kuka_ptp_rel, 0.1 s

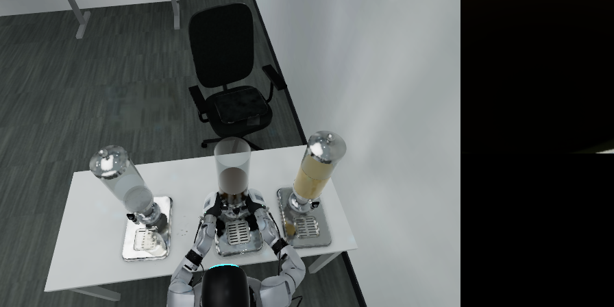R joints -28 -36 37 11 0 21 -2, 420 -53 103, 13 78 -62, 98 -19 -3, 53, tips 12 97 172, 8 171 178, -1 112 105, -22 117 102, -41 127 102. L joints -26 12 -33 2 9 39 9, 417 -40 139, 24 -92 -32, 96 26 -2, 53, tips 13 101 165, 19 176 178, 17 112 102, 38 117 97, 57 126 94. Camera -81 -27 1242, 56 -1 -83, -7 -100 -3

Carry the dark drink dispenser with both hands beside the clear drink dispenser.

R: PTP_REL {A1 0.06, A2 -0.23, A3 -0.26, A4 -0.93, A5 0.20, A6 0.80, A7 0.20}
R: GRIP(29.3)
L: PTP_REL {A1 -0.21, A2 -0.03, A3 0.10, A4 -0.86, A5 0.04, A6 1.18, A7 -0.27}
L: GRIP(28.8)
